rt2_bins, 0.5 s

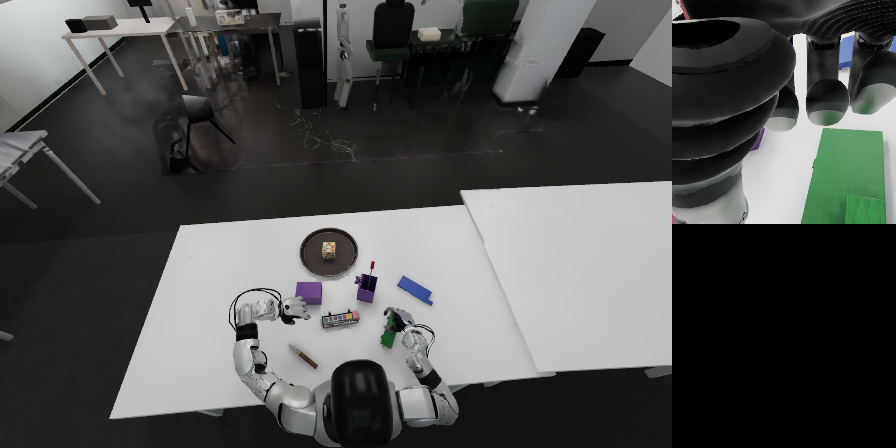R 280 -144 65, 11 58 -80, -98 20 1, 39, tips -9 -75 133, -9 -127 132, 4 -79 86, 19 -84 84, 33 -87 74. L 285 167 121, -1 -1 -100, 26 -97 1, 32, tips -13 74 135, -14 119 134, -1 79 85, 14 83 83, 28 83 77. Camera -73 42 1062, 64 -2 -77, -6 -100 -2

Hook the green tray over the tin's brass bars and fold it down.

0 111 98 115 144 125 90 141 128 128 128 128 128 128 128 128 128 128 128 128 128 128 128 128 128 128 128 128 128 150 128 128 128 128 128 128 128 128 128 128 128 128 128 128 128
